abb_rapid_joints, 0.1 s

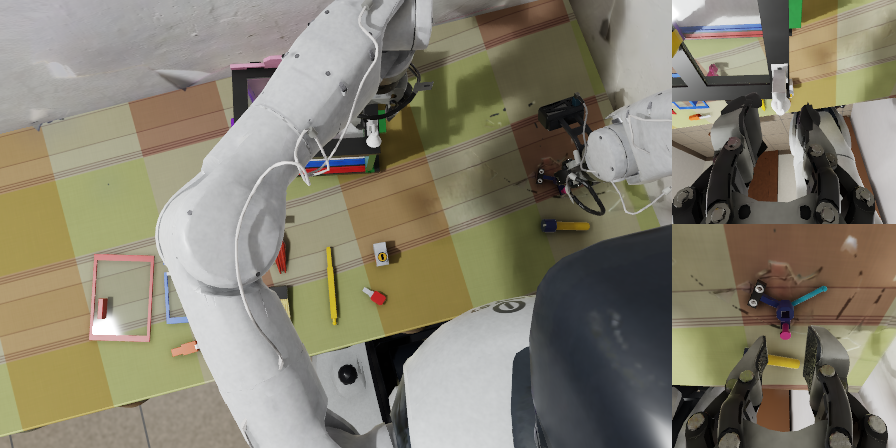R joints 39 -83 -94 -117 78 1 3, 283 -277 63, 0 0 -100, 9 -100 0, 33. L joints -23 -80 24 -68 -36 36 -81, 435 59 261, -18 4 -98, -22 -98 1, 30. Camera 209 171 1185, 8 -1 -100, -25 -97 -1
T_ROB_R: MoveAbsJ [38.8,-83.1,-94.3,-117.2,77.9,1.2,3.0], vmax, fine, tool0;
T_ROB_R: g_MoveTo 33.3;
T_ROB_L: MoveAbsJ [-23.3,-79.7,24.3,-67.8,-35.9,35.5,-81.0], vmax, fine, tool0;
T_ROB_L: g_MoveTo 30.2;

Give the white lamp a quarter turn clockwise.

T_ROB_R: g_MoveTo 34.1;
T_ROB_L: MoveAbsJ [-23.5,-80.5,25.8,-66.6,-37.6,36.1,-80.7], vmax, fine, tool0;
T_ROB_L: g_MoveTo 29.7;
